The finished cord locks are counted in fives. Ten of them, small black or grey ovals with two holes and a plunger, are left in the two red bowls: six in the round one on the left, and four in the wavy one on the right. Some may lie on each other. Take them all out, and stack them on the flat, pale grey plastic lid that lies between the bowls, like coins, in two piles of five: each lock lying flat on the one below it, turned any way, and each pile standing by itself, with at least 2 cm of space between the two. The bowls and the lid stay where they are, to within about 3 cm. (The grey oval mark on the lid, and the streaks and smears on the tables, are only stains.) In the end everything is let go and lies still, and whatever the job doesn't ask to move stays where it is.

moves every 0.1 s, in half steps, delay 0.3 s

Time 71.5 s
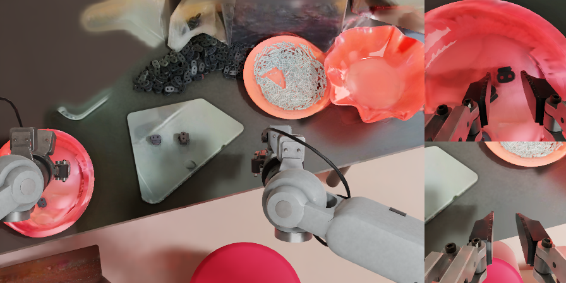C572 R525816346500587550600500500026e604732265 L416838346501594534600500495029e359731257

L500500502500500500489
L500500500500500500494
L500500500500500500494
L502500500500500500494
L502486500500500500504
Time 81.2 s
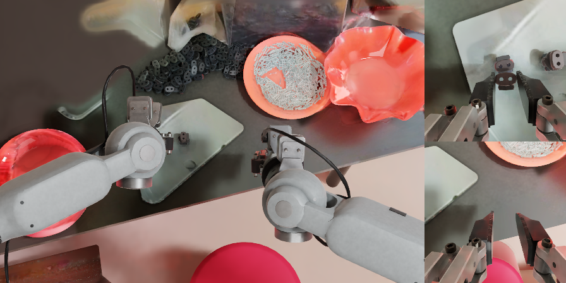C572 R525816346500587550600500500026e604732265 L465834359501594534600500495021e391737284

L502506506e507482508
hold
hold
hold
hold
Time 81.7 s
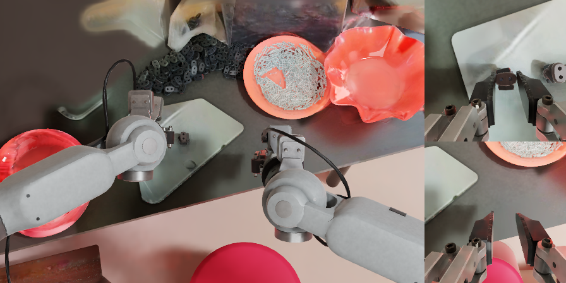C572 R525816346500587550600500500026e604732265 L465835362501594534600500495021e394736285

L502498500500500500514
L500500500500500500510
L500500500500500500507
hold
hold
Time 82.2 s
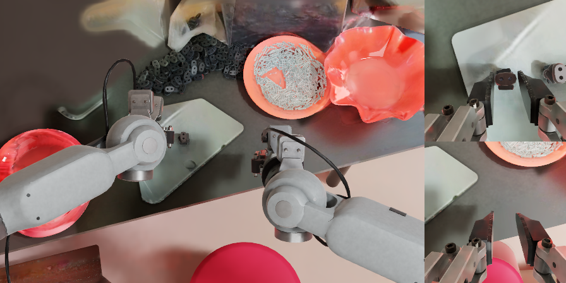C572 R525816346500587550600500500026e604732265 L466835362501594534600500495026e394735285

hold
L500486500
L500472500
L475462486500496500500
L448462471500490500500
L417472451500484500496
L404480434500482498500
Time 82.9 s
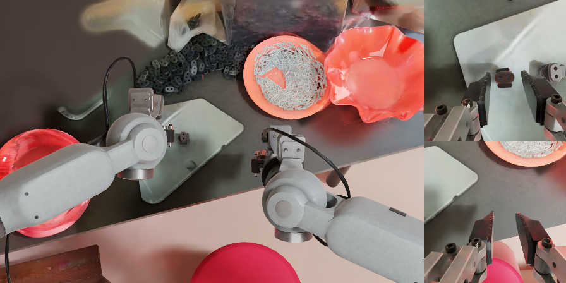C572 R525816346500587550600500500026e604732265 L465832361501594534600501495030e392734284

L392488427500482500500
L392492425500482500500
L396500425498482500500e417508415
L394506427498482500500e424514409
L406520432500482498500
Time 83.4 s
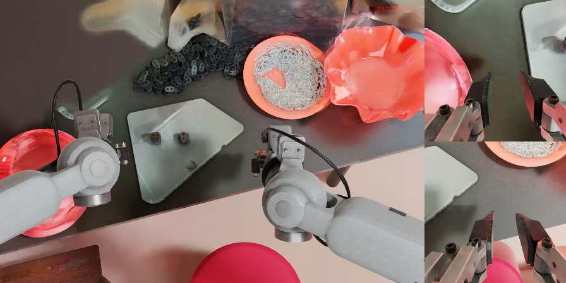C572 R525816346500587550600500500026e604732265 L441826348495594534599501512027e373730272

L414530438500484498500
L431536446498488500500
L441536456498490500500
L462528470498494500500
L467520476
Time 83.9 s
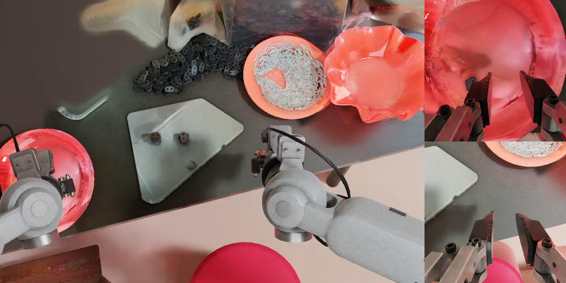C572 R525816346500587550600500500026e604732265 L416830332490594533596500527027e357731252

L487510489e493510484
L492506494e497510490
hold
hold
hold
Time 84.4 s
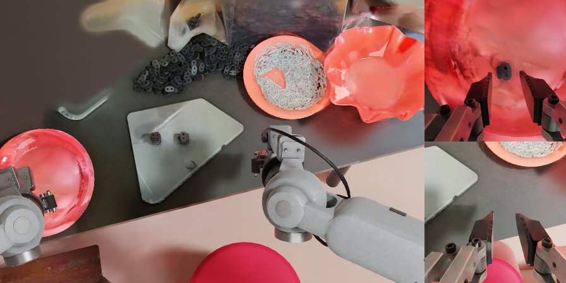C572 R525816346500587550600500500026e604732265 L408835326489594532595500531027e353732245

hold
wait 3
L498516506500494500500
L495532512502490500500
L498534506500494500500
L500530500
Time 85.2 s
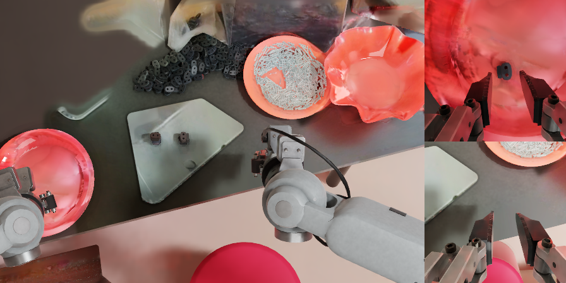C572 R525816346500587550600500500026e604732265 L408836327489594532595500532027e353733245

L502516500500500500482
L502508500500500500482
L504502500500500500488
hold
hold
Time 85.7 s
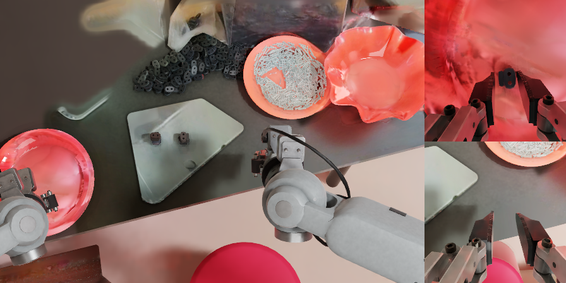C572 R525816346500587550600500500026e604732265 L407841328487594532594501535017e354735247

hold
L502488500500500500505
L500474500
L523452509500506498500
L543438521500510498500
L582438537502518500500
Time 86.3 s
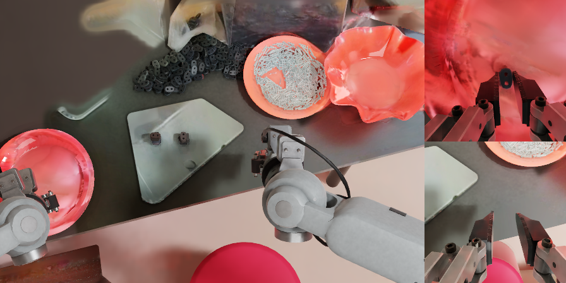C572 R525816346500587550600500500026e604732265 L407840327487594532594501535013e355735248

L607444547502522500500e538514561
L623462548502524498500e552524571
L621478550502522498500
L621494546500522500500
L621494552500522498500
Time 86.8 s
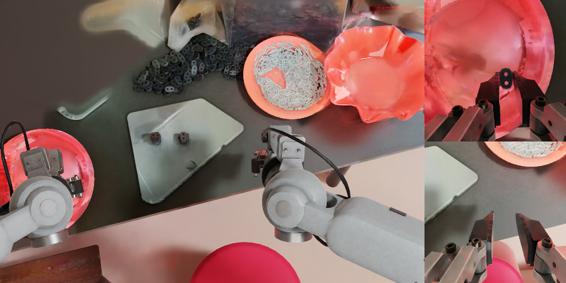C572 R525816346500587550600500500026e604732265 L425828334492594533598501522013e361735257

L617496551500522498500
L617496551502522500500
L609504547502520500500
L600510542500518500500
L574522535500514502500
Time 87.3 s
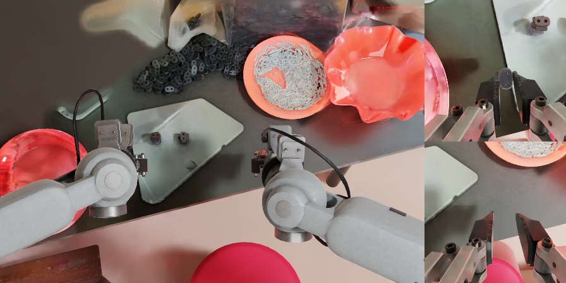C572 R525816346500587550600500500026e604732265 L456826346500594534600500501013e379739275

L558526530502512500500
L535530518500506500500
L521528511498502502500
L510516507
L502506502e504490504
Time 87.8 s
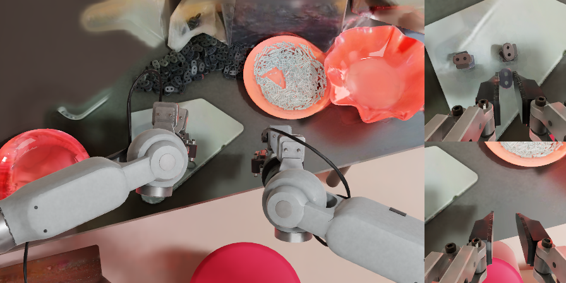C572 R525816346500587550600500500026e604732265 L478830354505594534599500486013e396741285

Le498490502
L498496502
L500496502
hold
hold
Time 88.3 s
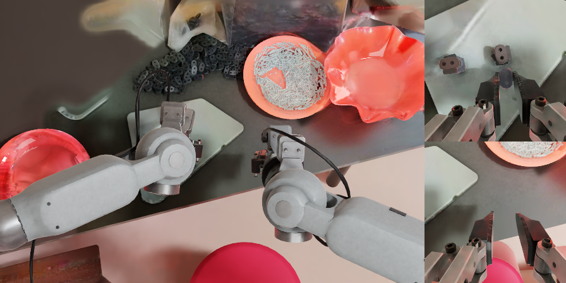C572 R525816346500587550600500500026e604732265 L480834355504594533599501485013e399741286

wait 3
L499500510490500495500
L499498522481500491500
L494494538480498493500
L494498536482498493500e529468518
L496504526490498495500e525466516
L486506525
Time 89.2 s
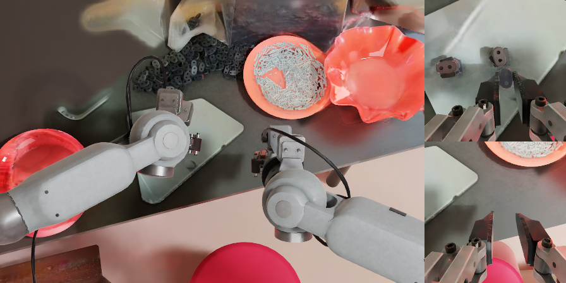C572 R525816346500587550600500500026e604732265 L480833357508597524599495484013e400740287

L495510510
L500510502
L498508500e508484504
L500506498e508484504
L496500502
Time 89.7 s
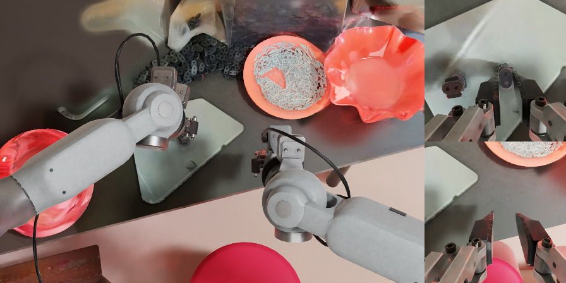C572 R525816346500587550600500500026e604732265 L480834362511598518599492486013e405735290

hold
L500502500498498500514
L500502500498498500513
L500500500500500500509
hold
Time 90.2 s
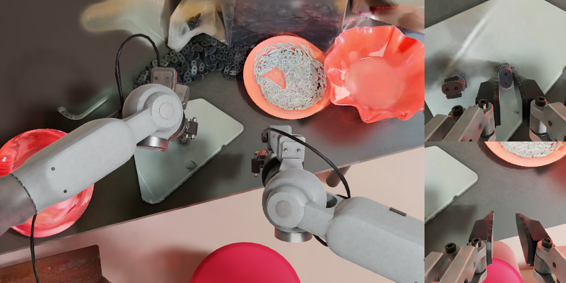C572 R525816346500587550600500500026e604732265 L480835361511598518599492486015e405734290

hold
hold
hold
L498486502
L500472502
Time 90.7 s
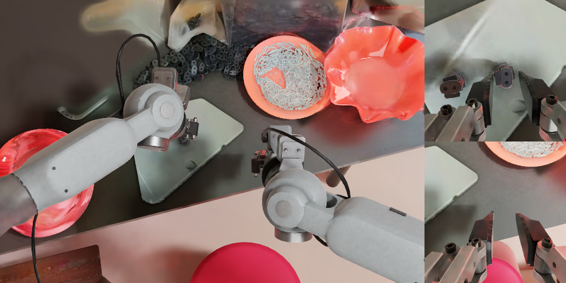C572 R525816346500587550600500500026e604732265 L480835361511598518599492486025e405733290

L488440497508500501500
L479414491514500501500
L436422468522502501500
L403440448526502502500
L382468430524502504500e365472417
L390476429524504504500
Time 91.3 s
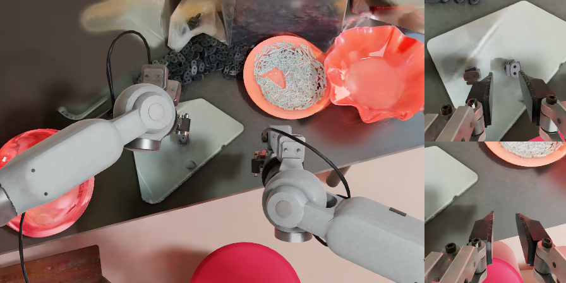C572 R525816346500587550600500500026e604732265 L474823361509596525599494487025e396728287

L406484436520502503500
L419488445516502501500
L445490458510502501500
L456494467506500500500
L483494485
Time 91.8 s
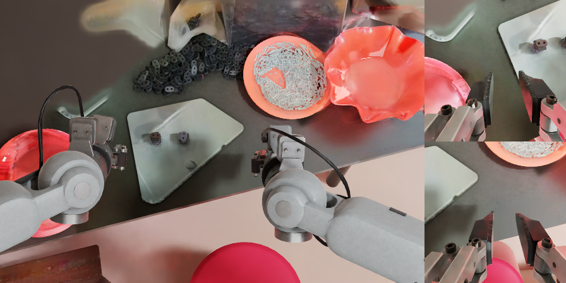C572 R525816346500587550600500500026e604732265 L445815348506589546599500487025e367722268

L494498494
L502498500
L502498500
hold
hold
